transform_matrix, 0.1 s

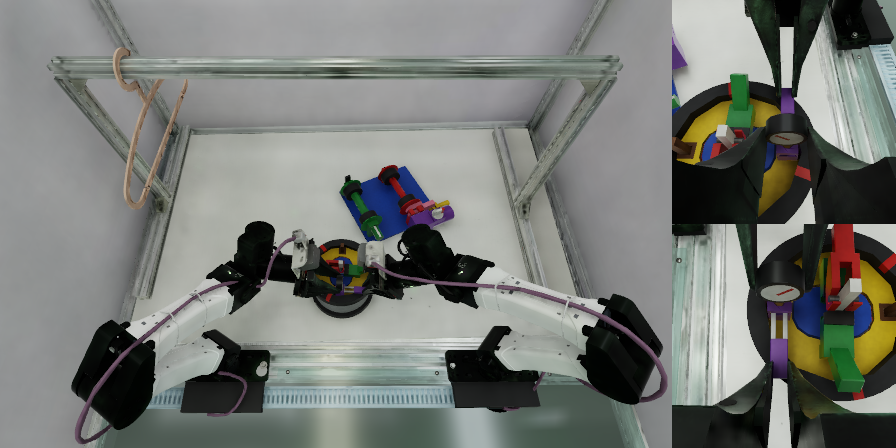R 150 -22 144, 6 87 -50, 100 -6 1, 13. L 155 43 172, -6 -98 -21, -100 6 1, 32. Camera -167 16 969, 51 3 -86, -1 -100 -4
right matrix: 0.025 0.998 0.056 0.150 0.495 -0.061 0.867 -0.022 0.869 0.006 -0.495 0.144; gripper: 0.013
left matrix: 0.001 -0.998 -0.058 0.155 -0.206 0.056 -0.977 0.043 0.979 0.013 -0.206 0.172; gripper: 0.032

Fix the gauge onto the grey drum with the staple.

right matrix: 0.029 0.998 0.060 0.151 0.493 -0.066 0.868 -0.014 0.870 0.004 -0.494 0.144; gripper: 0.000
left matrix: 0.070 -0.995 -0.066 0.149 -0.264 0.045 -0.964 0.049 0.962 0.085 -0.259 0.150; gripper: 0.018
